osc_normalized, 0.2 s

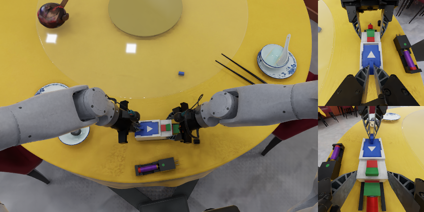R 339 -60 37, 10 68 -72, 99 -15 0, 62. L 355 46 57, -7 -49 -87, -99 16 0, 9. Camera 104 19 856, 37 -7 -93, -19 -98 0

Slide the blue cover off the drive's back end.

[0.000, -0.002, -0.001, 0.000, 0.000, 0.000, -0.20, 0.016, 0.125, -0.012, 0.000, 0.000, 0.000, 1.00]
